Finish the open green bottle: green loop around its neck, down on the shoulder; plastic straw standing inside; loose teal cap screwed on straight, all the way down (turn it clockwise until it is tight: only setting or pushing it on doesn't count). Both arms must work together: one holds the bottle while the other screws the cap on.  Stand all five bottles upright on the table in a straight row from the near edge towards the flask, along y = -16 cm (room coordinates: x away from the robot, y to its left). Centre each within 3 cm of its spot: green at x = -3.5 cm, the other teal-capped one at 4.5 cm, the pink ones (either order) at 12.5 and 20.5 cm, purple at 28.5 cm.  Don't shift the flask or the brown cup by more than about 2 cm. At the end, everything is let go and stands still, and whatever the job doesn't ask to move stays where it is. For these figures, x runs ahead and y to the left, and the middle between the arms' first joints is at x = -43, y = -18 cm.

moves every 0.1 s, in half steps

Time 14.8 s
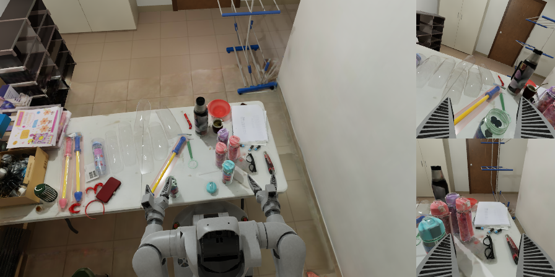C558 R563807385492536593600498509119e554764222 L434803374491536593592467522119e462762212

R498498502500498500500
R494496503500496500500
R479488510500484500500
R467480515500474500500
R452470524500466500489
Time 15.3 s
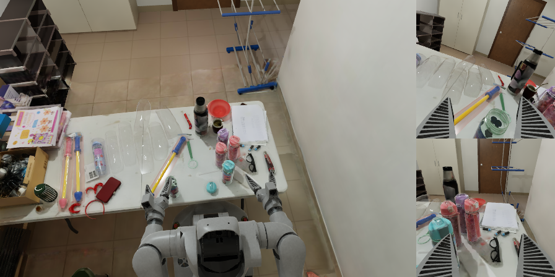C558 R559805386480537591597498522116e560770226 L434803374491536593592467522119e462762212

R442466527498462498489
R433466531500462494488
R429468530500462494493e593574592
R454478520500476496500e569546566
R456484520501478492493
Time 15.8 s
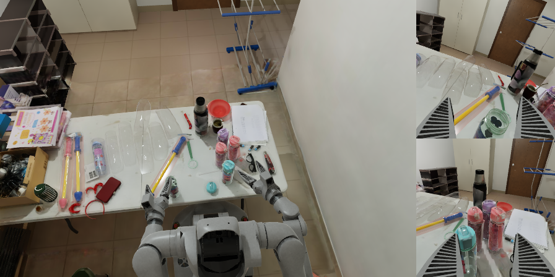C558 R546798392458539582588495547100e576786242 L434803374491536593592467522119e462762212

R442488521499472490492
R452486520501476492500
R452488520501476490492
R440494521499472488492
R444492519499476490500
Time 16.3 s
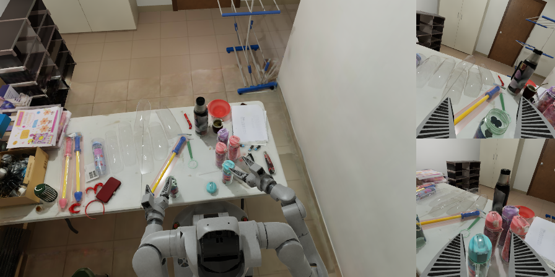C558 R530797397443544569573489567084e592794267 L434803374491536593592467522119e462762212

R446496520499478488492
R434502519499476486492e556492621
R448500520499478486500e551484607
R456506524499480482491
R442510523497478482491
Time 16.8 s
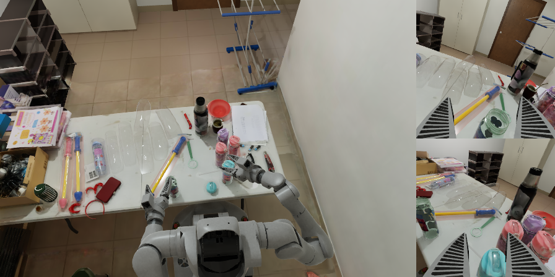C558 R514800399436554554556484581069e602792294 L434803374491536593592467522119e462762212

R454504524499482484500
R460506529501482482492e523462608
R450518526498480480492e518450618
R467510531501484482500
R471508536501484482493
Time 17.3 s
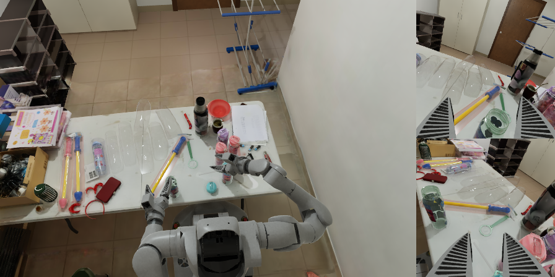C558 R501806402436565540537481591057e605784321 L434803374491536593592467522119e462762212

R456526526498480480492
R469512534499486484500
R473512534499486482494
R464536523496482478494e475444590
R469518530499486484500e480446575
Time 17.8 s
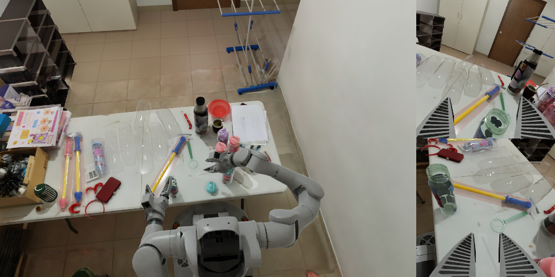C558 R491818404444579525518482597045e599774342 L434803374491536593592467522119e462762212

R473512538501488486500
R468536525495482482500
R470528522497484484500
R474526528499486486500
R475548516494482481500
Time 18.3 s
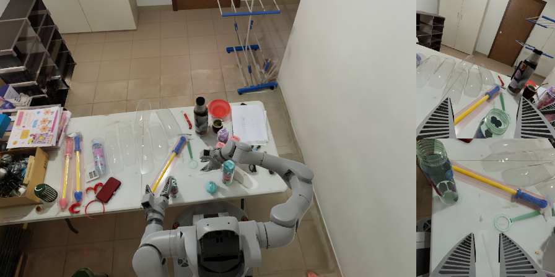C558 R486829407453587515504485599045e591766354 L434803374491536593592467522119e462762212

R479540516495484484500e454460546
R480536520497486486500
R485550517493484483500
R485552515493484483500
R487542515495486486500
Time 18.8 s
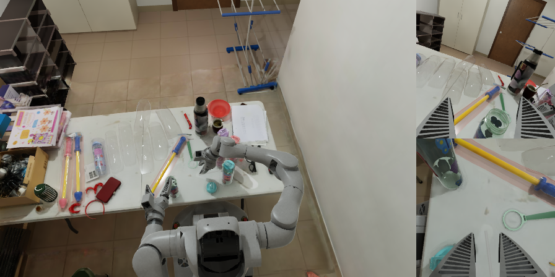C558 R483845410468595502487494599045e578760363 L434803374491536593592467522119e462762212

R491538509495488488500
R493534507497490490500
R494526505499492492500
R496518504498494496500
R498514504498496496500
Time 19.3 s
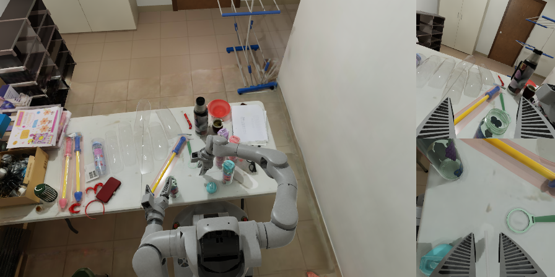C558 R482853411475597497480498598045e569759366 L434803374491536593592467522119e462762212

R500516502498496496500
R498512502498496496500
R500510502498496496500
R500510502
R500512502498496498500
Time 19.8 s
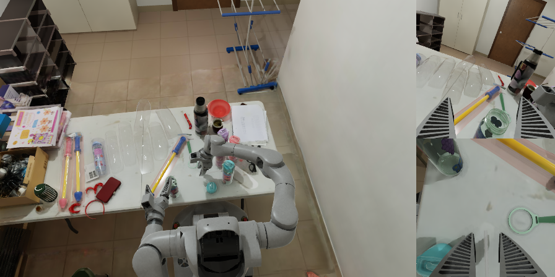C558 R482856411478597495478500598045e565759366 L434803374491536593592467522119e462762212

R502508500
R500504500
R502506500500498498500
R502504500
hold
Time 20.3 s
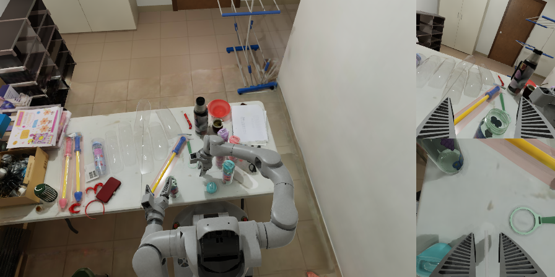C558 R482858411479598494477501597045e564759366 L434803374491536593592467522119e462762212

hold
hold
R500504500500498500495
R498510500500500500495
R498514498500500498494
R498512498500500500494
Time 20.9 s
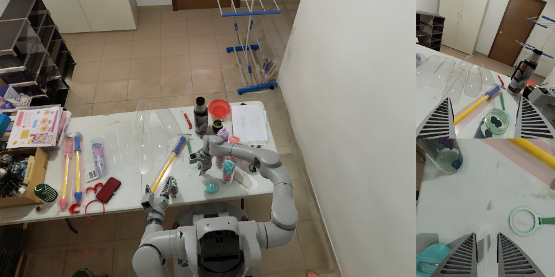C558 R482859412479598494476501597038e563759366 L434803374491536593592467522119e462762212

R498514498500500500494
R498516498500500500494
R496516498500500500494
R498512496500500500494
R498514496500500500494
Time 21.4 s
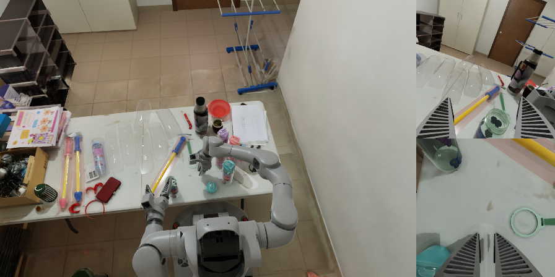C558 R482861411479598494476501597025e562760365 L434803374491536593592467522119e462762212

R500516498500500500494
R500514498500500500494
R500514498
R500516498
R500516498
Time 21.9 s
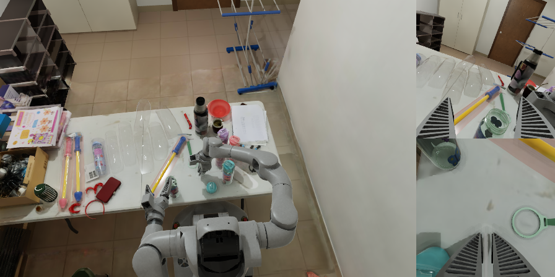C558 R482863411479598494477501597018e561762365 L434803374491536593592467522119e462762212

R500514498
R500510498
R500510498
R500510498
R500510496
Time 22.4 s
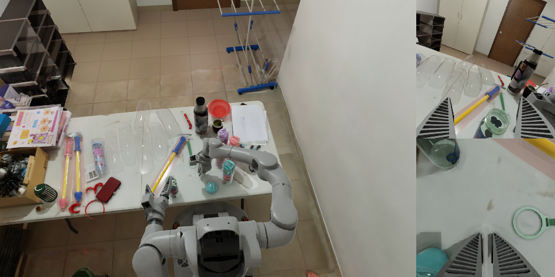C558 R482865411479598494477501597018e561762364 L434803374491536593592467522119e462762212

R500508498
R500508498
R500508498
R500510498
R500510498
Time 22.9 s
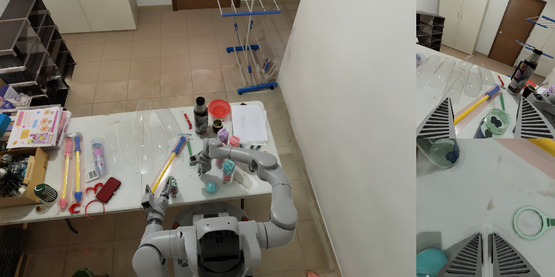C558 R482865411479598494477501597018e561763364 L434803374491536593592467522119e462762212

R500510498
R500508498
R500508498
R500510498
R500500500
hold
R500500500
R502498498
R502496498
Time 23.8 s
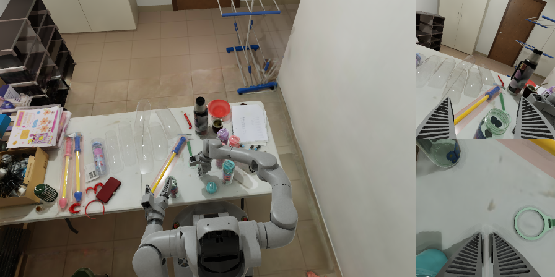C558 R481866411479598494476501597018e561763364 L434803374491536593592467522119e462762212

hold
R502498502500502500495
R502500502500502500495
R502500502500502500495
R502500502500502500495
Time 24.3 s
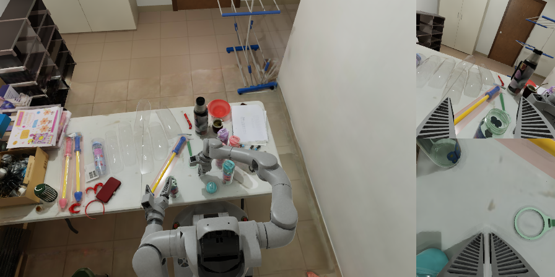C558 R482866411479598494476501597009e561763364 L434803374491536593592467522119e462762212

R502500500500500500495
R502500500500500500495
R500500500500500500495
R500500500500500500495
R500500500500500500507
hold
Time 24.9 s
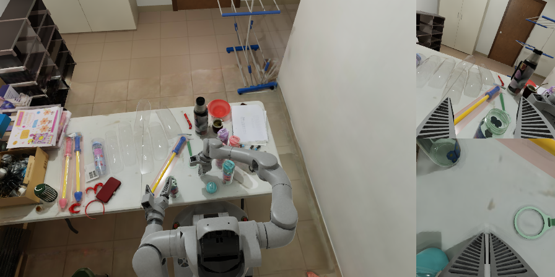C558 R482866411479598494476501597006e561763364 L434803374491536593592467522119e462762212

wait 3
R500498500
R500496500
R500486500
R500476500
R484446497501504512500
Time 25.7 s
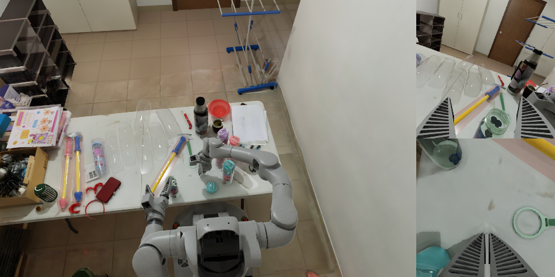C558 R481862411478597494476500597007e564762364 L434803374491536593592467522119e462762212

R466418493502508526500
R466408493503510532500
R471412484503510534500
R472412478503510534500
R474412476501512534500
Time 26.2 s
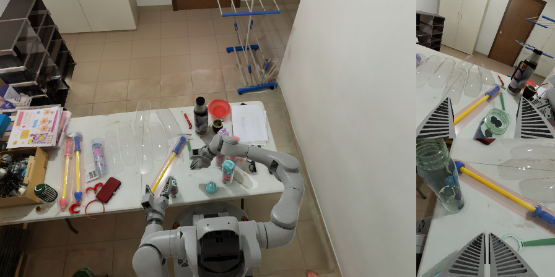C558 R470835408449586501485490598007e580762361 L434803374491536593592467522119e462762212

R476410472501512534500e556538456
R478410470501512534500e550544452
R479418460499510534500
R479416460499510534500
R477412462501512534500
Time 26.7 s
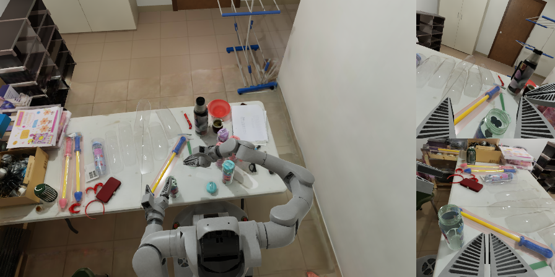C558 R462808403424565510500484599007e592771350 L434803374491536593592467522119e462762212

R477412460501512534500
R477416458499510534500
R477416460501510534500e513552435
R479422460501512536500e508558428
R476430452499510538500
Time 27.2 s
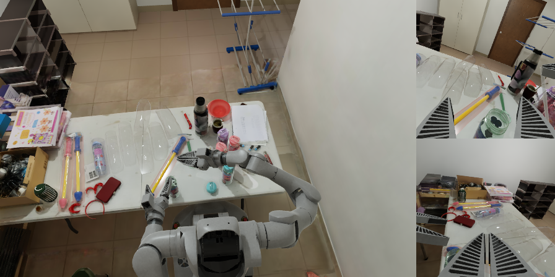C558 R456783395409537521515483597007e597781336 L434803374491536593592467522119e462762212

R476436454499510536500
R477438460499512536500
R477444462499510536500
R479452466501510538500
R478462470501512538500e478550402
